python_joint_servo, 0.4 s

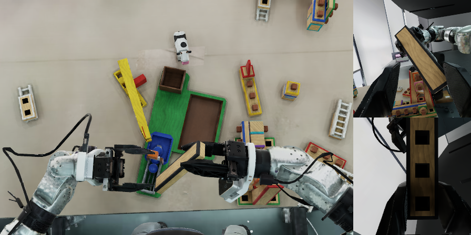R joints -86 -97 74 -35 -53 -8 -39, 213 -16 299, 11 99 3, -86 8 50, 31. L joints -24 64 -22 -18 -77 -15 -62, 197 54 259, -11 -92 37, -99 6 -16, 51. Camera 78 5 928, 31 -1 -95, -2 -100 0
right.servo_j([-1.493, -1.693, 1.286, -0.611, -0.922, -0.141, -0.680])
right.gripper.move(0.031)
left.servo_j([-0.420, 1.117, -0.382, -0.311, -1.340, -0.264, -1.090])
left.gripper.move(0.051)

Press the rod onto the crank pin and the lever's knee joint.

right.servo_j([-1.549, -1.642, 1.291, -0.476, -0.682, -0.408, -0.650])
right.gripper.move(0.000)
left.servo_j([-0.506, 1.092, -0.320, -0.248, -1.162, -0.408, -1.133])
